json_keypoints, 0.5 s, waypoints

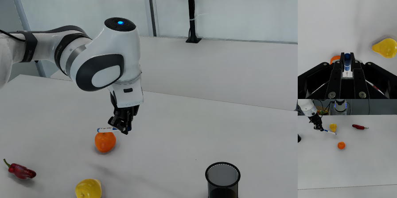R 602 -86 183, 8 23 -97, -100 -2 -9, 16. Camera 48 -620 757, 66 52 -54, 54 -83 -14
{"arm": {"points": [591.8, -113.4, 299.4, 619.5, -85.3, 184.7, 583.8, -85.9, 181.5]}}

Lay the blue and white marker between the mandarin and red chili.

{"arm": {"points": [531.3, 50.3, 209.7, 561.6, 104.4, 106.5, 542.7, 110.9, 106.3]}}
